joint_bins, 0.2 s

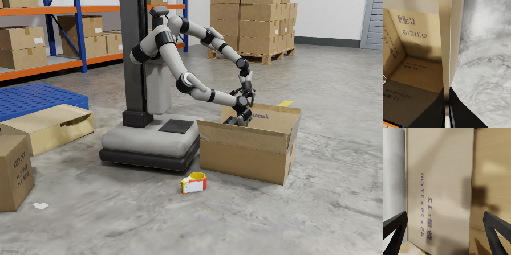R joints -35 18 -49 -67 0 41 -86, 434 -29 197, -54 51 -67, 74 -10 -67, 89. L joints -60 52 -75 -84 -78 -37 -6, 509 199 297, 30 -32 -90, 16 95 -29, 3. Torso joints 66. Base. Camera 713 -1783 877, -25 90 -34, 96 27 0

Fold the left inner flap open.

132 133 113 126 145 124 145 253 128 128 128 128 128 128 128 0 128 128 128 128
